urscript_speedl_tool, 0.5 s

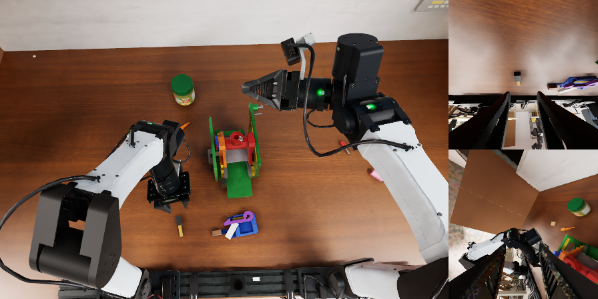R 48 456 299, -96 20 19, 26 86 44, 51. L -126 720 119, 14 89 -44, 98 -5 21, 40. Camera 785, -1 93 36, 100 1 0

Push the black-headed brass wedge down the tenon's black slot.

speedl(in_tool([0.000, 0.000, 0.000, 0.00, 0.00, 0.00]), a=5) # right
rq_move(119) # right
speedl(in_tool([-0.001, -0.001, 0.006, 0.00, -0.01, 0.01]), a=5) # left
rq_move(149) # left
